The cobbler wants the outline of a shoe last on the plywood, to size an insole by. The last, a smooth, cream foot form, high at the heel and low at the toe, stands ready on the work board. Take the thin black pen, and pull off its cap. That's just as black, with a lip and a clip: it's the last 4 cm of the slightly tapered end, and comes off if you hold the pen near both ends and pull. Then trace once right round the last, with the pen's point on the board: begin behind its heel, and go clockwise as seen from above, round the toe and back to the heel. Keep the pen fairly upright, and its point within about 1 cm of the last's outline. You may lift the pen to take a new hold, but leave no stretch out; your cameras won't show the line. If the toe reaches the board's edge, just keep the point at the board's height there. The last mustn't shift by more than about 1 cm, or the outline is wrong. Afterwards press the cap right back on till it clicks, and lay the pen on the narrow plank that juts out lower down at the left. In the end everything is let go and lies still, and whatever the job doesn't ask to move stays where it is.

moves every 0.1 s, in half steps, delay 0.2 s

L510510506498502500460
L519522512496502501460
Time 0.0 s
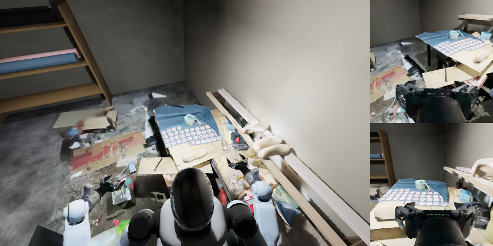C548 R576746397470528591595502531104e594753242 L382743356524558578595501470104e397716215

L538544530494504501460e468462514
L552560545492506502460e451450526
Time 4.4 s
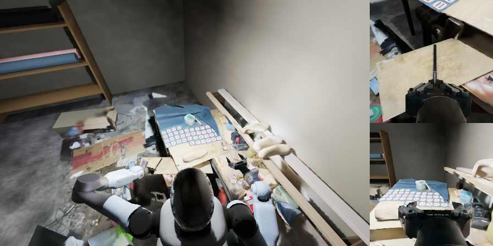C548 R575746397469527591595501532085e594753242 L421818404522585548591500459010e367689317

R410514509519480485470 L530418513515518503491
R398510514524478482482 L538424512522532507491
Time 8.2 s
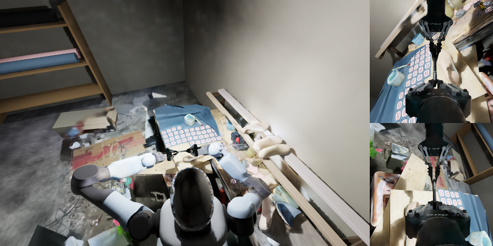C548 R491763417433564538486439578009e604747331 L477764415559558556514561422010e372676322

R500500498500500500491
hold
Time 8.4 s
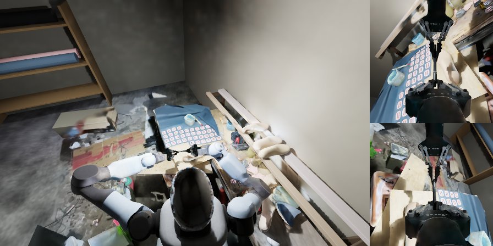C548 R491763417433564538486439578009e604747331 L477764415559558556514561422010e372676322

hold
hold
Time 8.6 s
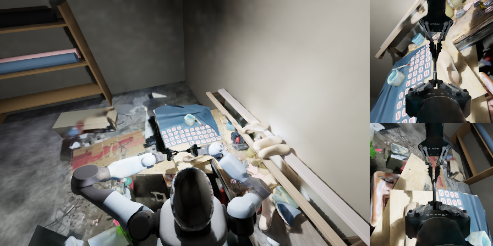C548 R491763417433564538486439578009e604747331 L477764415559558556514561422010e372676322

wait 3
R504498501 L496500499
R508498500 L492500500
R515498503 L484502500
R522500505 L473506500
R530500507 L448518508499496502491
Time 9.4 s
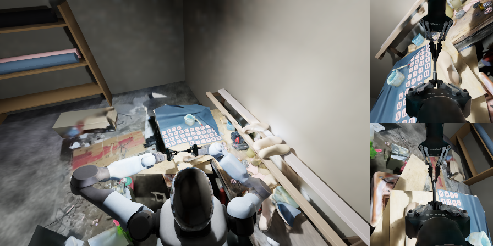C548 R491762416432563538486439578009e604747331 L477764414560558555514561422010e371676322

R542500511 L423528514499494504491
R516496500506496492491 L410548530
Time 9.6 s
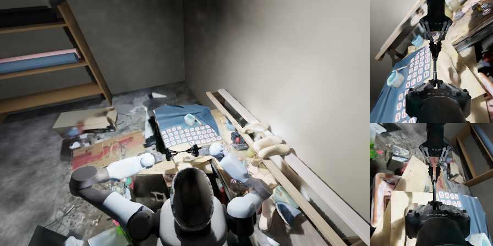C548 R492762416432563537486439578009e605747330 L475764414561557555513561422010e370676320

R501498496511490485491 L402568544
R490496492521478476491 L402578548
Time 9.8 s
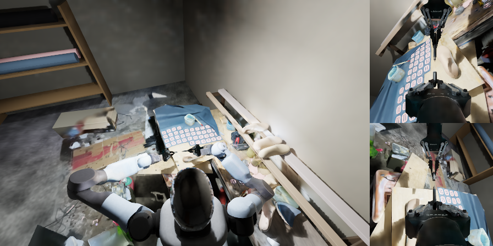C548 R495762416433564538485438577009e607746329 L468767416560558556513561422010e369677318

R490496494527472469491 L414572543
R488496493532466462491 L443550530
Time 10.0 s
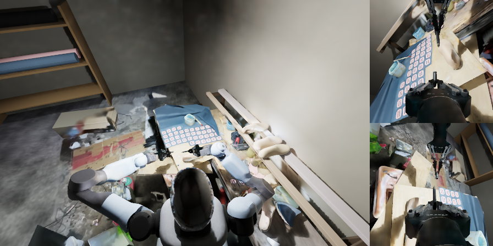C548 R495762415435566538477435573009e607744331 L459773420560558556514561422010e369679318

R484496492535462459491 L461534519499500502491
R479496489537462458491 L485516508
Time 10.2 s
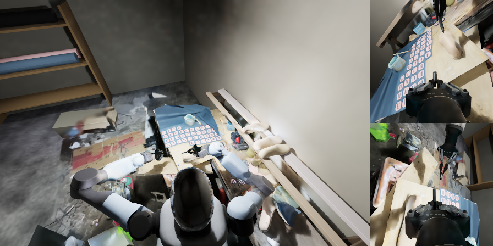C548 R494762414439570538461432562009e607741335 L452779424559558556514561422010e369681320

R478498487537462456491 L490508502
R476500485537462456491 L498504499
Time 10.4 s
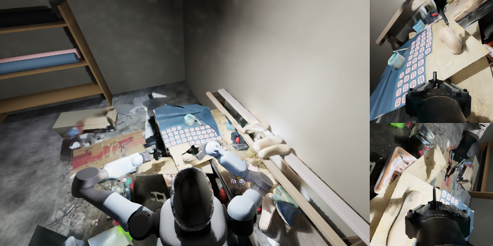C548 R492762413445574539442433546009e606737340 L450781426559558556514561422010e370682321

R474500488537462458491e483452549 L498504499
R474504486537460458491e483448547 L498504499
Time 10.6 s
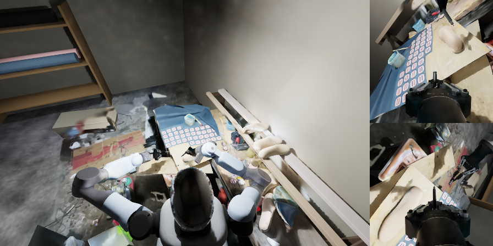C548 R490762411452577542426438528009e604734344 L449782426559558556514561422010e370682321

R477504489537460456491 L498504499
R477508489535462457491 L498504499
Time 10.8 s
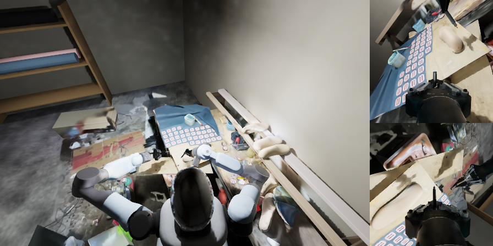C548 R488762410457578546415448509009e602730349 L449782426559558556514561422010e370682321

R477508491537462458491
R481514490537462458491e474458537
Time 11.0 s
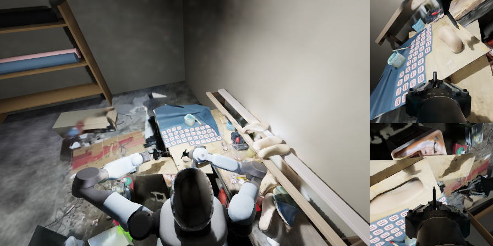C548 R485763409463578551408463490009e599726353 L449782426559558556514561422010e370682321

R483516490537462456491e474452537
R486518495535464459491
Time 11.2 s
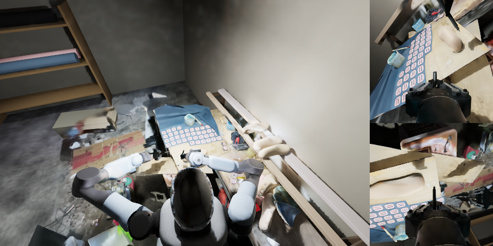C548 R483764408467576556406480472009e596723357 L449782426559558556514561422010e370682321

R485522497532466462491
R490534500523478474491
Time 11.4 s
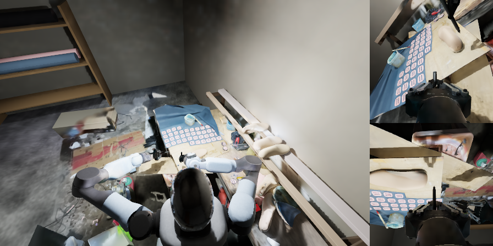C548 R481766407471573562409499458009e593719360 L449782426559559556513561422010e370682321

R492542502515488484491
R499540506506494492491e494486508
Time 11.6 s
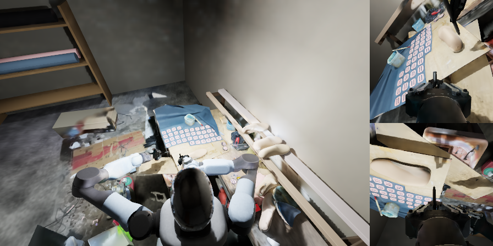C548 R480768406472569567415515449009e591718362 L449782426559559556513561422010e370682321

R502534508e499484506
R506510517
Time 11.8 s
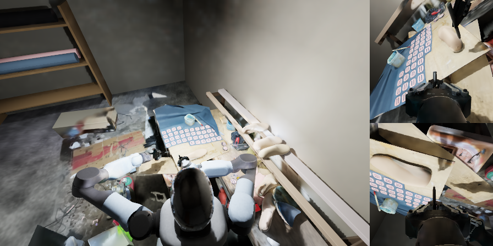C548 R479772406472568568418520446009e589718362 L449782426559559556513561422010e370682321

R507504511
R504498507
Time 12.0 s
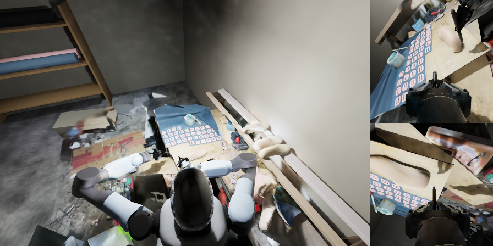C548 R479775406472568568419521445009e589717363 L449782426559559556513561422010e370682321

R504498507
R504498507
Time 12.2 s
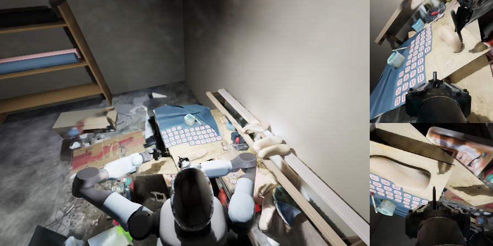C548 R479775407472568568419521446009e589717363 L449782426559559556513561422010e370682321

R501498506
R501498504
hold
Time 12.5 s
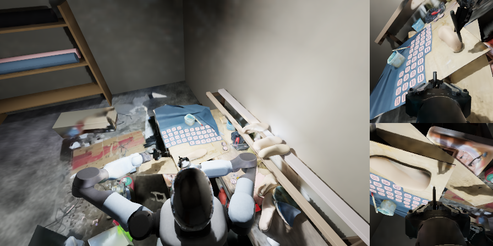C548 R479775407472568568419521446009e589717363 L449782426559559556513561422010e370682321

hold
hold
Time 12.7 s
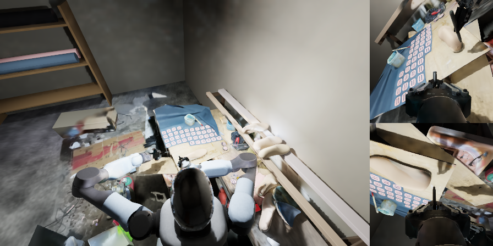C548 R479775407472568568419521446009e589717363 L449782426559559556513561422010e370682321

hold
R505518503499500496491
R511538504496500493491
R509554502495500495491
R507560504
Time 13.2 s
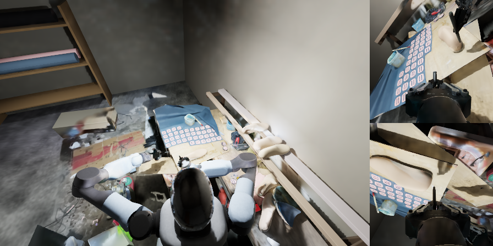C548 R480777408474568568419522446009e589717363 L449782426559559556513561422010e370682321

R505548503
R505534503
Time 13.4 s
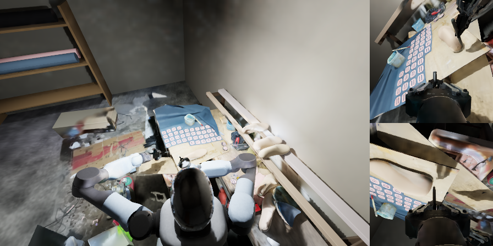C548 R481782409474569568419523446009e589718363 L449782426559559556513561422010e370682321

R501518506500500502491
R499514504
